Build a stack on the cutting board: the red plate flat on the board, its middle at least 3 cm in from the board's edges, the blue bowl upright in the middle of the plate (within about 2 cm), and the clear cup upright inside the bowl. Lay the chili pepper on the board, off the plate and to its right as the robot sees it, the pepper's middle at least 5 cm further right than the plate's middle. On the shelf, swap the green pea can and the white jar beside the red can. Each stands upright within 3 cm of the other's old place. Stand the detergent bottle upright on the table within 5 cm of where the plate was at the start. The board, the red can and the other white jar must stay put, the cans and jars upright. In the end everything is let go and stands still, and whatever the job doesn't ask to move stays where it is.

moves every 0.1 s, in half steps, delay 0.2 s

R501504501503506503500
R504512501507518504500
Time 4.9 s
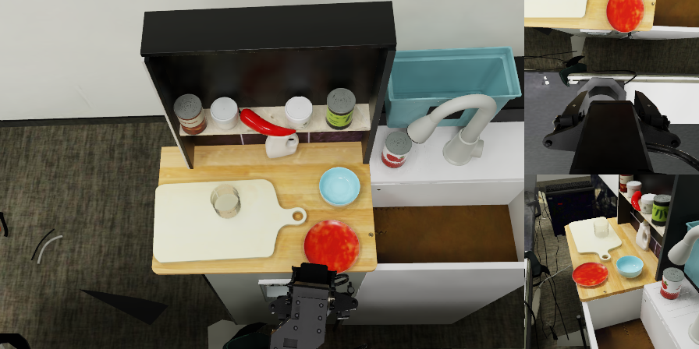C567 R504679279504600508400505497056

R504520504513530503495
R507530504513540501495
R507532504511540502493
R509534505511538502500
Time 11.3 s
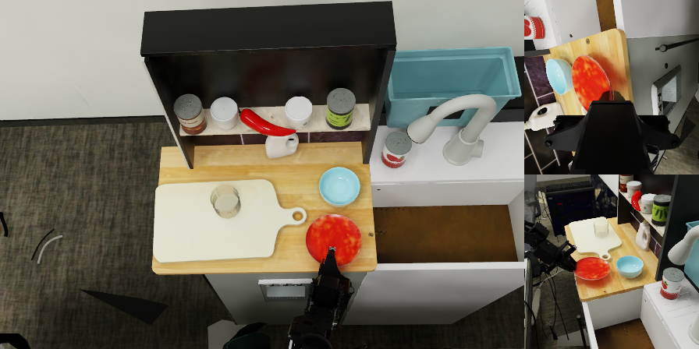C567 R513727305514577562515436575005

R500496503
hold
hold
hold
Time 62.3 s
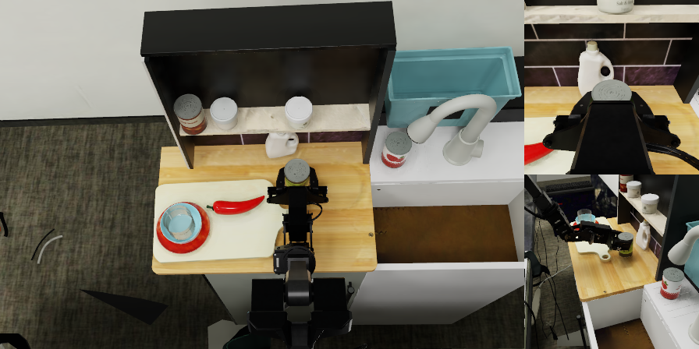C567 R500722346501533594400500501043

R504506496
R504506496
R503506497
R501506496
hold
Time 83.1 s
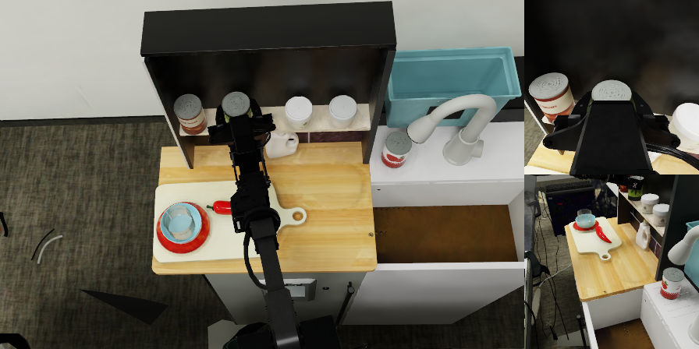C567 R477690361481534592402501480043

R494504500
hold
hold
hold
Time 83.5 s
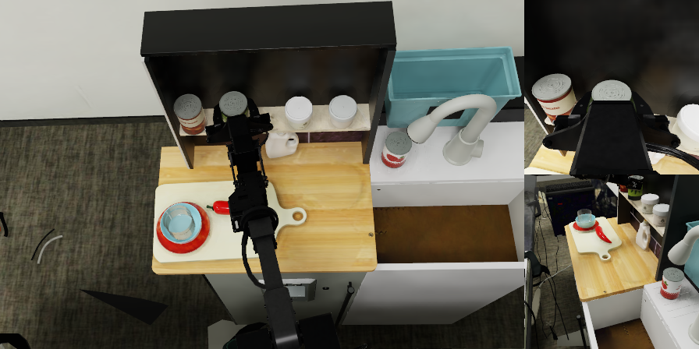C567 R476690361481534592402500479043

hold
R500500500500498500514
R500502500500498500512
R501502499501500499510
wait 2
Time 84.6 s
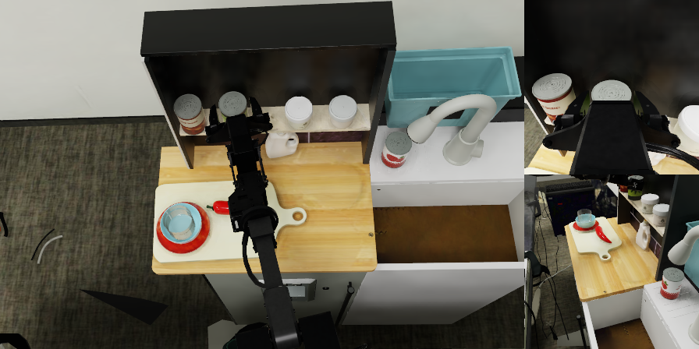C567 R476690361480533592402501479054

R525502436501502499500
R522500448
R532514464509508502491
R544536469514512505491
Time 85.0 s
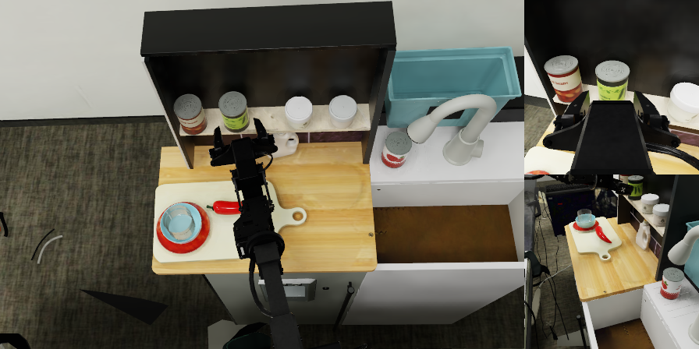C567 R478692351480533592402501478054

R549546472510514504495
R551550497510514501490
R548552516511514502490
R545558519507514501495
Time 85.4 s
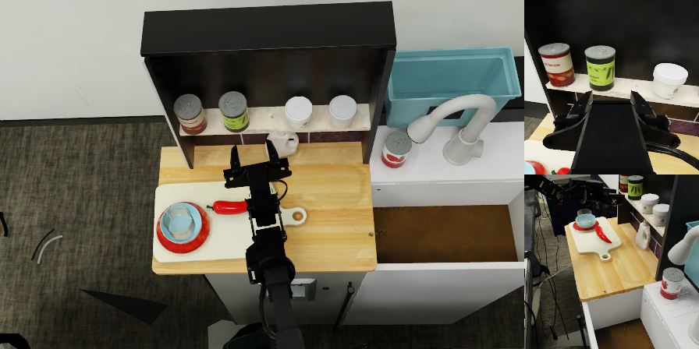C567 R483696345483523596402501482046

R530544511503510500500
R525534511500508500495
R524524516504506501495
R524524516504506501500
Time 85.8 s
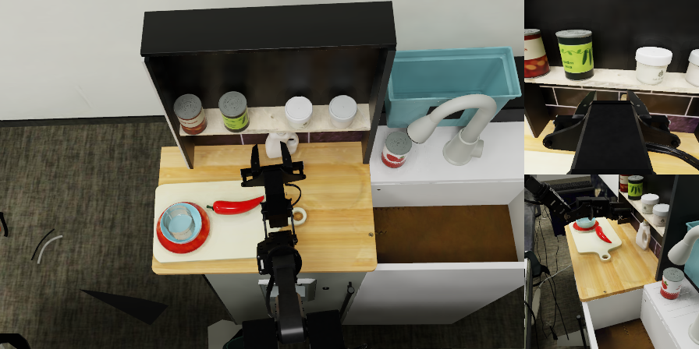C567 R489704349490514599401501489036

R521522513503506500500
R516514512
R513510509501504499500
R512504511
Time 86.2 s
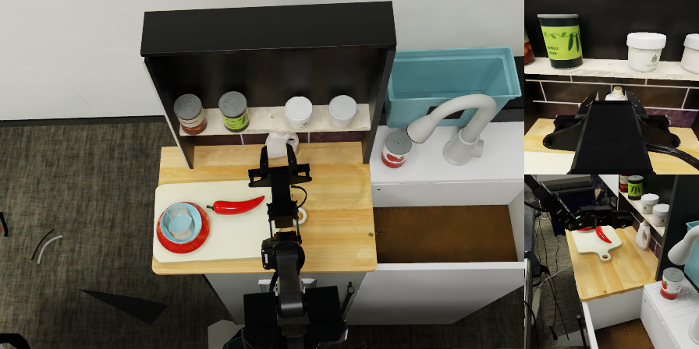C567 R492709351493512599400501493033

R509504514501504501500
R512504516
R511504512
R510502506
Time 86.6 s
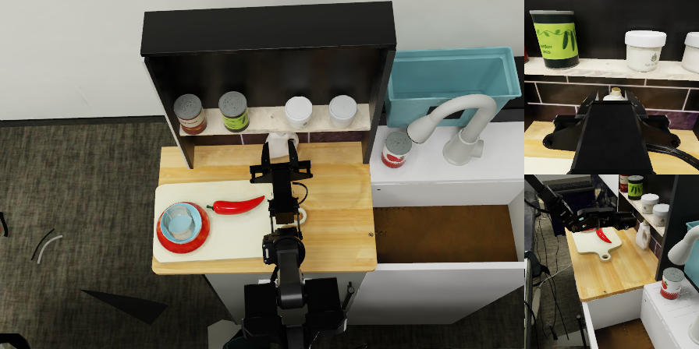C567 R493709353493510599400501493033

R510502501
R509502502
R511500502
R510502501
R507502501
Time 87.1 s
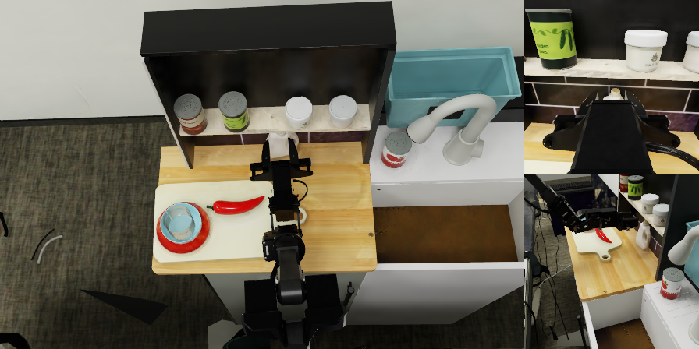C567 R493710354494510599400501493033

hold
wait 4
R499502513
R499502528
R499504534
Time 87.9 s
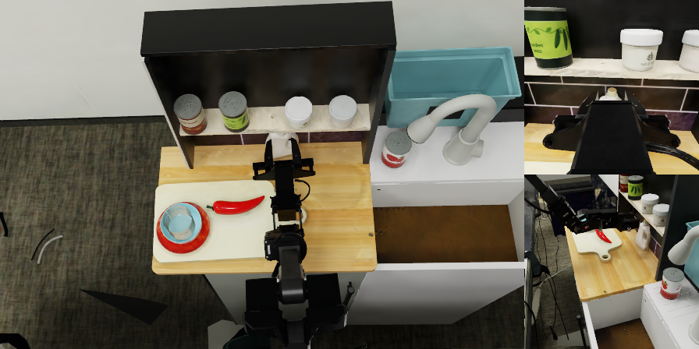C567 R494710355495510599400501494033

R499508528
R500508521496500499500
R500506518
R500504516
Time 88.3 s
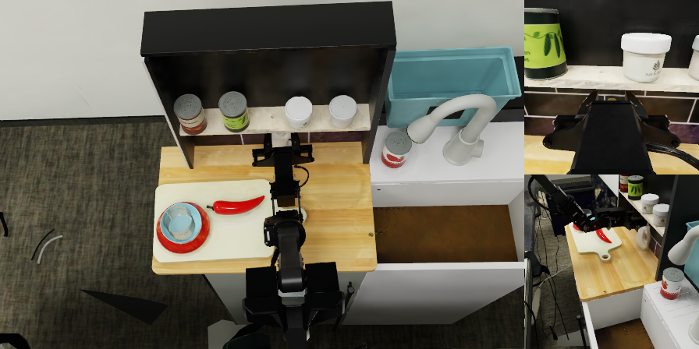C567 R494709360495509599400501495033

R499502510
R500504503497500500467
R500502500499500499467
R500502500499500499483
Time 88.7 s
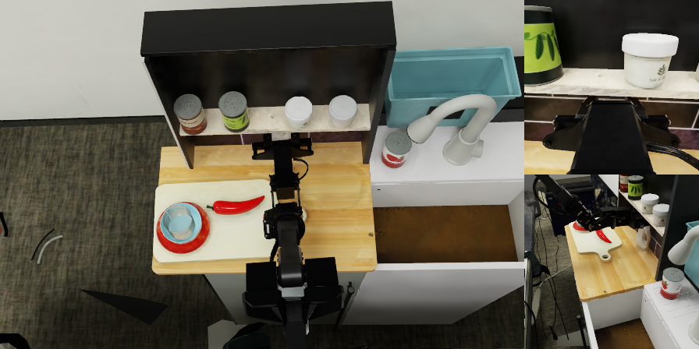C567 R494710363495509599400501495025

R500502500499500501487
R500502500497500500487
R500502500499500499487
R499496492
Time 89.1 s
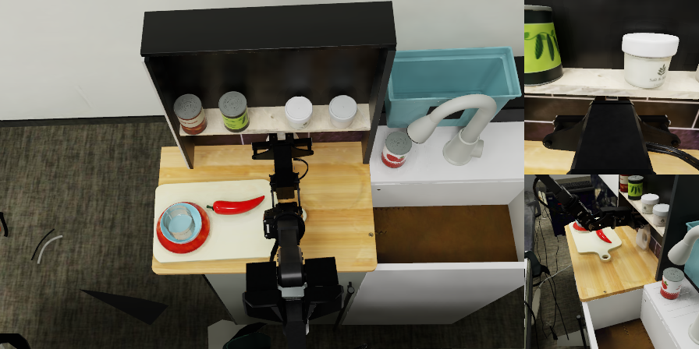C567 R494710364495510599400501495013

R500488484
R499490489
R500490494
R500496497
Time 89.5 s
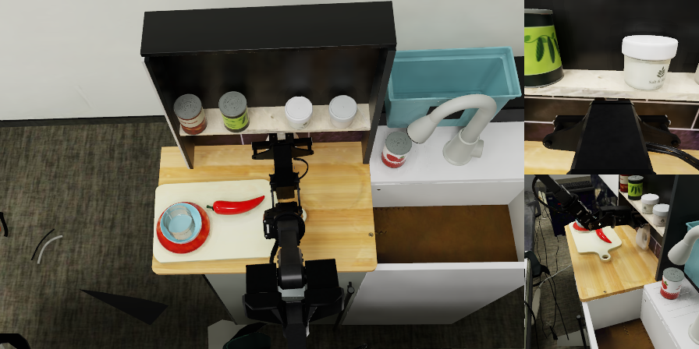C567 R494709363495510599400501495013

hold
hold
hold
hold
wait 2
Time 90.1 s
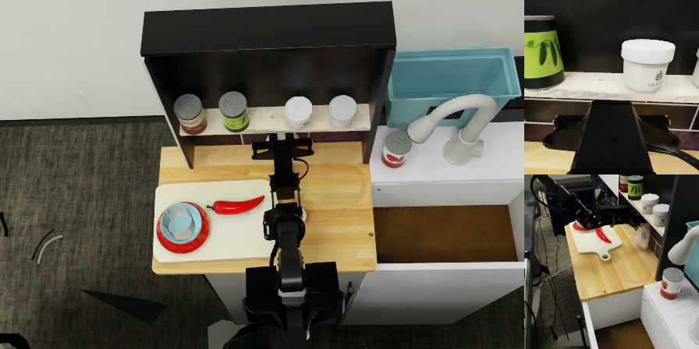C567 R494708363495509599400501495013

hold
R508496488500502500490
R517496475501504501490
R532492458503508500490
R542492447503512500490
R537490455503510500490
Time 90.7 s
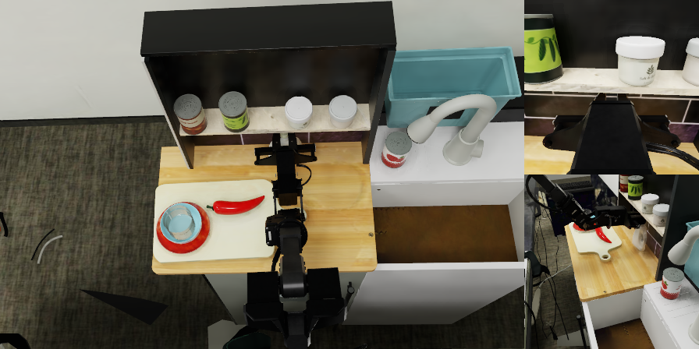C567 R495709360496511599400501496013

R533484457503510500490
R535480448503512500490
R537476447504512498490
R535478443506512500490
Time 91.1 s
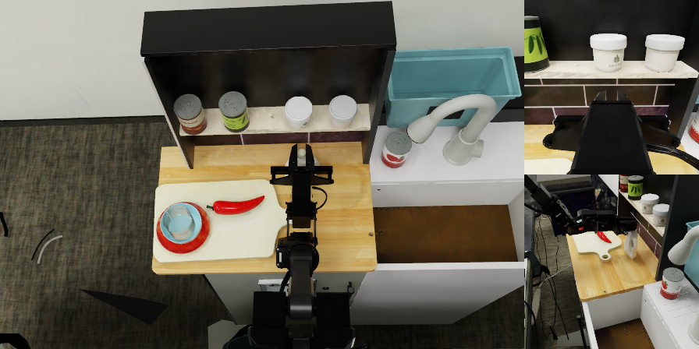C567 R503707349504512599400501504013

R530482436504512501490
R527484433503512500490
R517484459504508498490
R517490459504508498490
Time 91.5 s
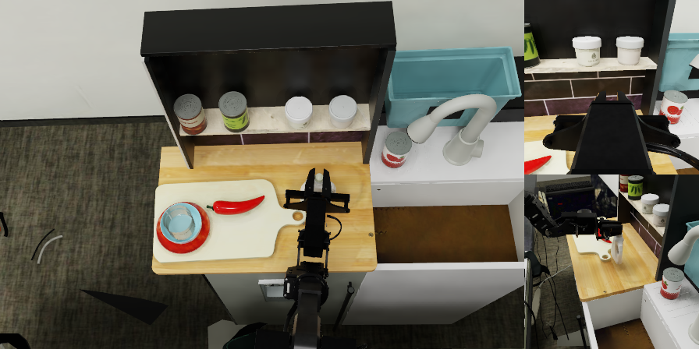C567 R510705336512511599401501512013

R521496446503512500490
R521498444501512501490
R515494462503508500490
R513502474504508498490
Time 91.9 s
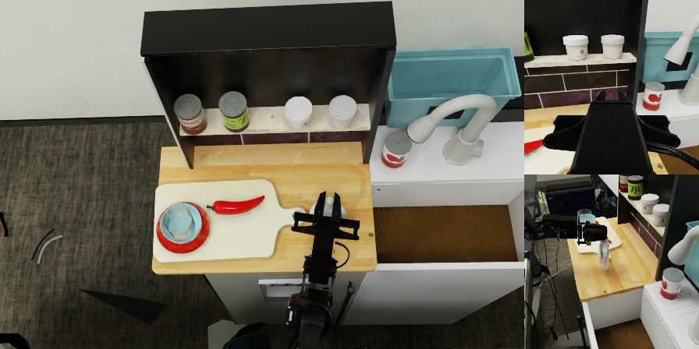C567 R513704326518511598402501518013

R510510477503506500490
R509516478499506501490
R509514484
R506514487500504500490
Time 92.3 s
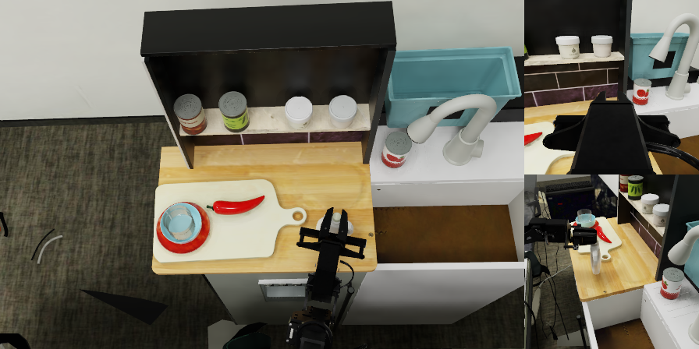C567 R516705320523509597403501523013

R505512491
R501514496
R503514497
R501518499
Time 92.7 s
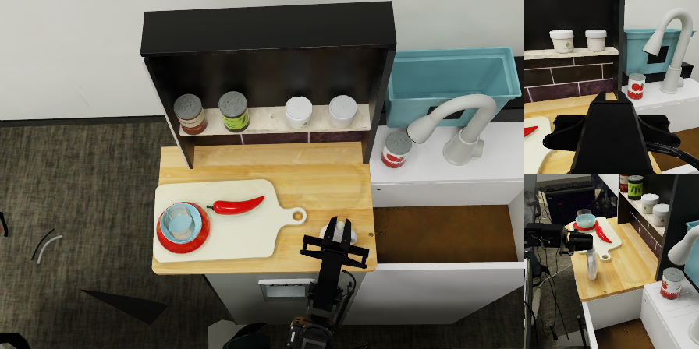C567 R517707318525509596403501525013

R500516500
R499512499
R500504500
R499502501
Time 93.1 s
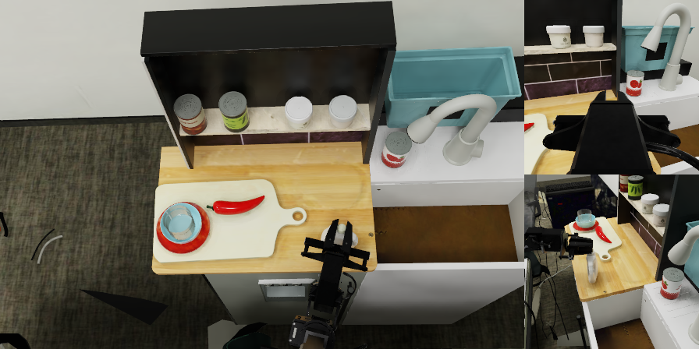C567 R518709317526509596403501526013

hold
hold
hold
hold
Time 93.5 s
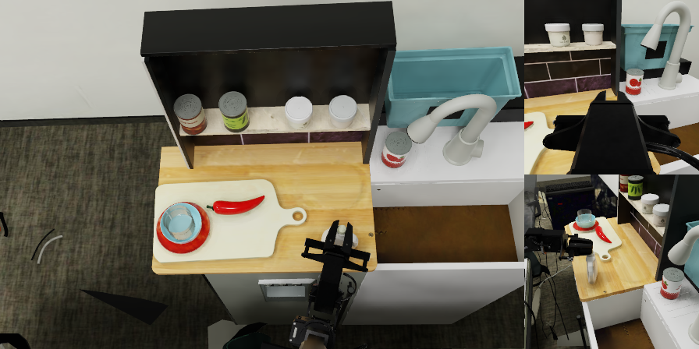C567 R518710317526510596404501526013

hold
R499500501500500500521
R500500500500500500521
R501500499499502501515
hold
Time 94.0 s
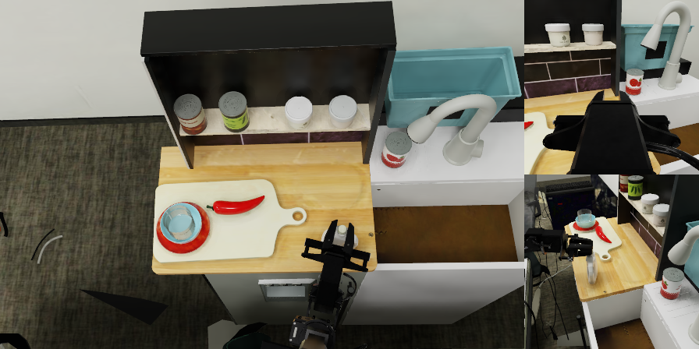C567 R518710317526509596404501526018

hold
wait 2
R500486503
R502470504
R501446499493502502500
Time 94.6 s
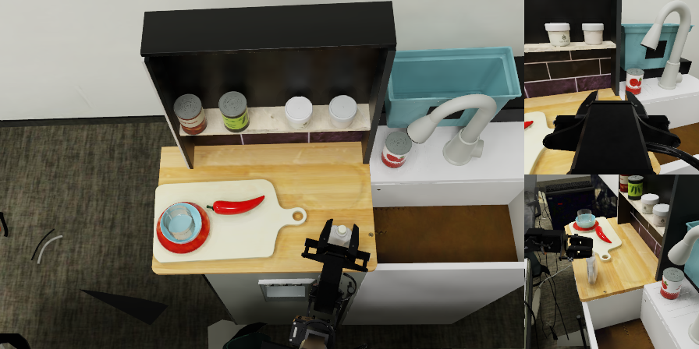C567 R518710317526510596404501526033

R498434490483502504500
R498416490486500504500
R495424488483500504500
R496434483480500504500
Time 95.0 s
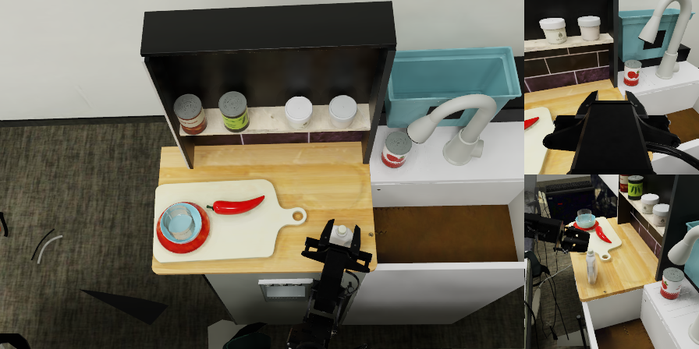C567 R518704315527528592404500528033

R495440485478500507500
R497448489481502507500
R498458490483502504500
R498474496490498499500
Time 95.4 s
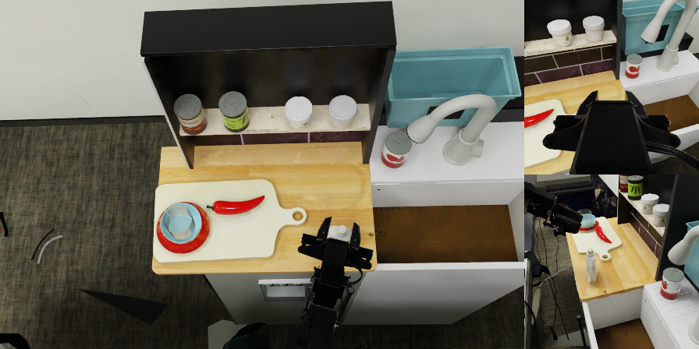C567 R516694312523547585404499527033

R500486500
hold
R500496500
hold
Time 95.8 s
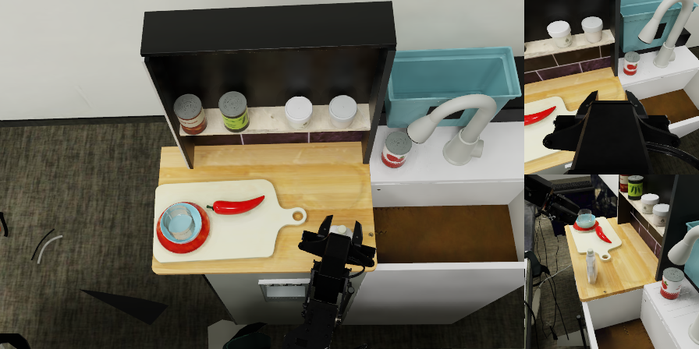C567 R516690311523553582404500527033

R499496501
hold
hold
hold
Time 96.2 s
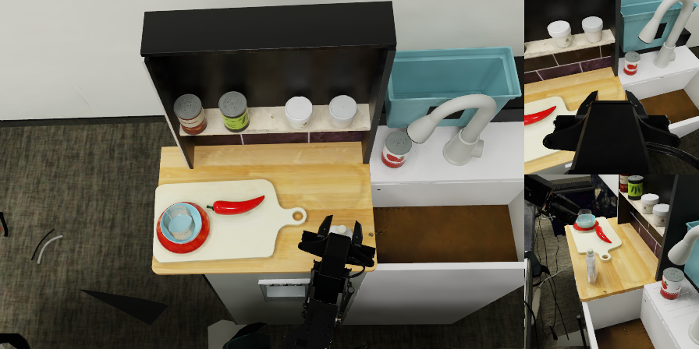C567 R516690311523553582404500527033

hold
hold
hold
hold
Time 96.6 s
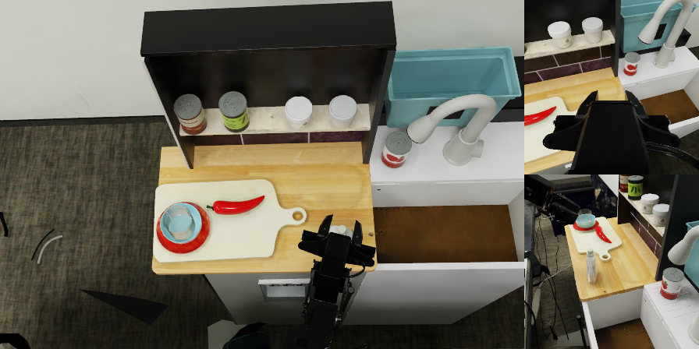C567 R516690311523552582404500527033

hold
hold
hold
hold
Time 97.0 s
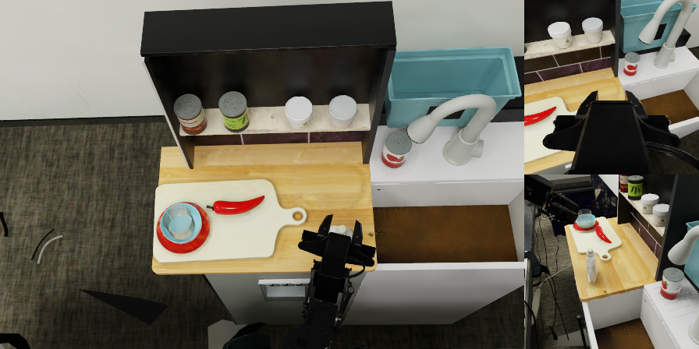C567 R516690311523552582404500527033

done
